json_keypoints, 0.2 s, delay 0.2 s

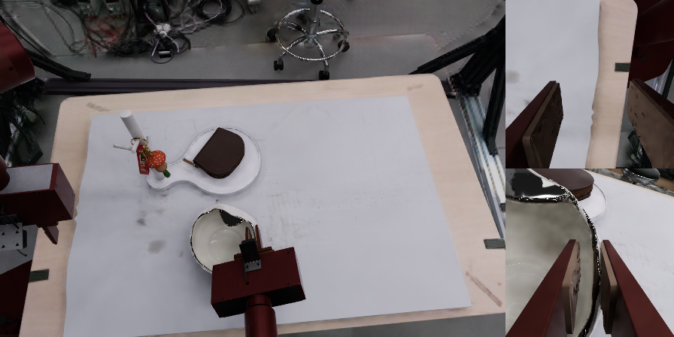R 484 -85 84, 37 79 -48, 93 -30 22, 10. L 179 41 205, -18 -14 -97, -94 30 13, 37. Camera 398 -234 736, 21 37 -90, 88 -48 1
{"right": {"points": [439.8, -180.5, 142.3, 470.4, -80.8, 81.1, 497.8, -89.7, 87.5]}, "left": {"points": [201.2, 58.0, 321.4, 152.3, 49.6, 208.4, 206.5, 32.4, 200.8]}}

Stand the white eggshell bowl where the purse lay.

{"right": {"points": [439.9, -180.5, 138.9, 474.5, -82.0, 79.0, 493.1, -88.0, 83.2]}, "left": {"points": [201.0, 58.1, 321.4, 151.6, 49.9, 208.5, 206.9, 32.3, 200.7]}}
